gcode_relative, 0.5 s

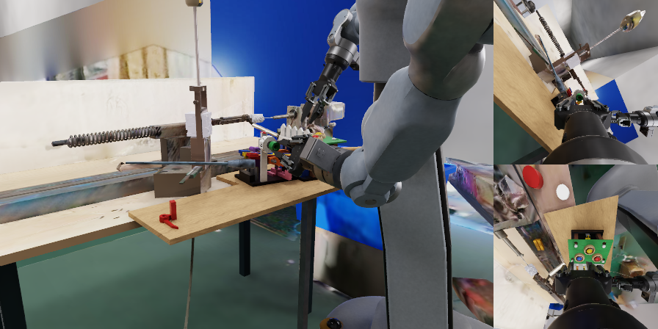R 270 -135 164, 31 41 -86, -82 57 -2, 39. L 270 96 123, 82 -57 0, -29 -42 86, 21. Camera -71 926 307, 44 -86 -25, -89 -45 0

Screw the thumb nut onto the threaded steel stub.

T2 G91 G1 X0.8 Y1.5 Z-0.9 A31.4 B-19.9 C-5.7 S0.0
